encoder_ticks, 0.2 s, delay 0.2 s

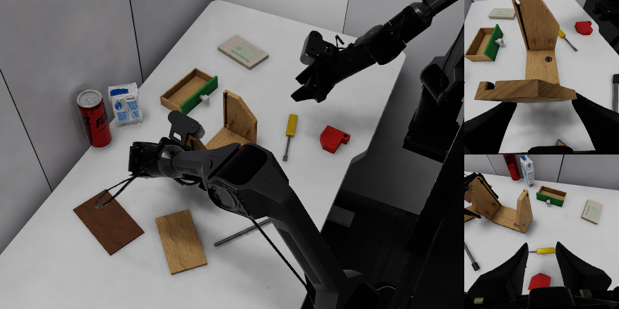R joints 43 75 -32 -65 24 83, 281 -154 152, 68 16 -71, 22 -97 -1, 45. L joints -9 130 -93 -48 65 114, 409 84 68, -11 -67 -74, -99 15 0, 99. Camera -14 731 1023, 30 -57 -77, -89 -46 0
2532,2896,1685,1309,2320,2994,45,1941,3527,988,1503,2789,3343,99

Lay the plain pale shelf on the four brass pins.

2532,2896,1685,1309,2320,2994,46,1968,3476,1009,1517,2799,3322,100
